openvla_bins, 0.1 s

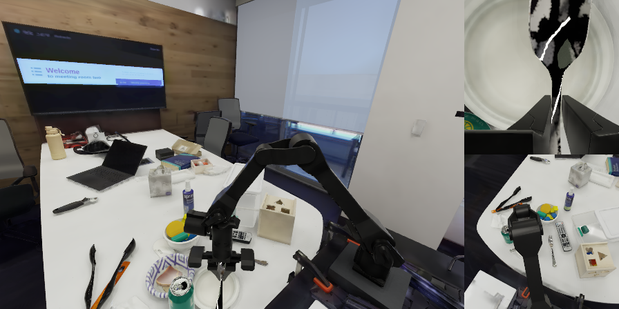R -32 368 588, -3 96 29, 100 4 -3, 6. Camera 612, 4 -94 -34

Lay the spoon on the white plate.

128 132 129 128 129 129 0
